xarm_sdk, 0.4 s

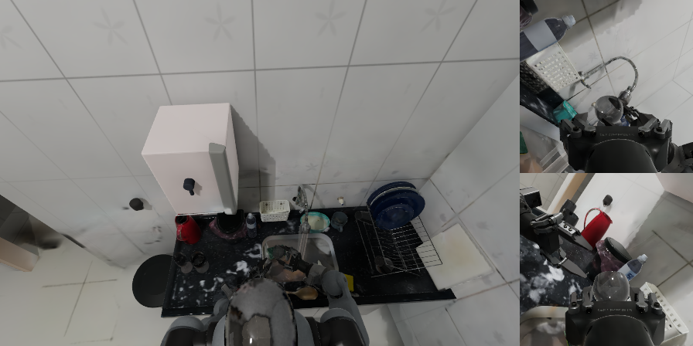R 377 -89 187, 61 74 -30, 70 -32 64, 62. L 341 -40 184, 65 -72 24, -53 -22 82, 91. Camera -60 -9 1326, 64 -1 -77, -4 -100 -2
right.set_servo_cartesian([377.4, -89.3, 186.9, 114.9, -45.3, 122.1])
right.set_gripper_position(518)
left.set_servo_cartesian([340.7, -40.5, 184.0, 73.9, -31.7, 51.0])
left.set_gripper_position(762)

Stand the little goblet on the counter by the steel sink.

right.set_servo_cartesian([381.6, -79.2, 193.3, 112.5, -47.8, 123.3])
right.set_gripper_position(177)
left.set_servo_cartesian([340.6, -39.2, 181.1, 74.1, -31.5, 50.9])
left.set_gripper_position(764)
